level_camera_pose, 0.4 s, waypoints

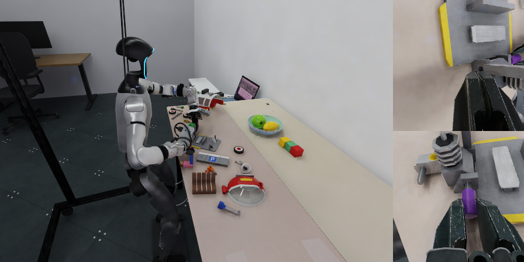R -36 568 806, 24 43 87, 93 17 -34, 11. L -1 552 904, 9 71 -69, -39 -61 -69, 0. Camera 587, 0 53 85, 100 0 0
R491642451524543587593517466011 L500638476509571431461439431000

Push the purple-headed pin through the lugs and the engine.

R491642452523543587593517467000 L499638473510571430461438432000
